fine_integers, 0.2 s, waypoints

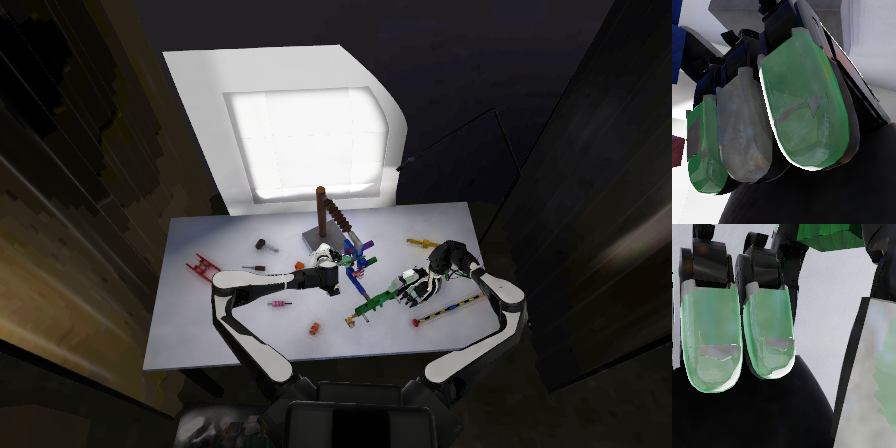R 342 -124 124, 13 99 -10, 15 8 98, 27, tips 45 103 74, 49 50 78, 24 79 11, 36 79 -5, 51 78 -21. L 451 20 136, 47 -77 -44, 56 64 -52, 20, tips 22 -97 66, 22 -49 70, 16 -78 7, 32 -76 -5, 50 -74 -17. Camera -192 45 1306, 56 2 -83, 3 -100 0
34225,-12351,12449,-3128,-23067,-20977,2718,4462,10289,7355,4933,4974,7842,2428,7890,1074,3608,7906,-546,5076,7768,-2072,45095,2039,13609,4372,21383,-10000,1965,2191,-9724,6600,2179,-4943,6968,1593,-7756,705,3238,-7641,-523,4955,-7435,-1747

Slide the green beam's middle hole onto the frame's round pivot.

34146,-12352,12381,-3148,-23086,-21086,668,4464,10311,7355,4933,4958,7848,2428,7890,1074,3610,7906,-545,5076,7768,-2072,45281,1568,13525,4124,21268,-10028,471,2115,-9876,6665,2180,-4942,6968,1593,-7756,704,3237,-7641,-524,4955,-7435,-1747
